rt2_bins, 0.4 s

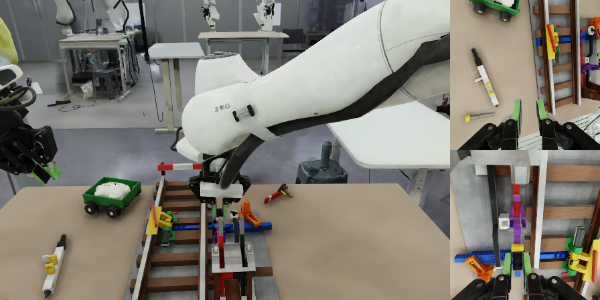R 504 -12 116, 5 1 -100, -5 100 1, 12. L 450 316 239, 20 -40 -89, -1 -91 41, 20. Camera -108 -34 557, 90 1 -43, 1 -100 -1

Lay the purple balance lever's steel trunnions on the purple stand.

0 128 128 120 127 141 127 254 128 128 128 128 128 128 194
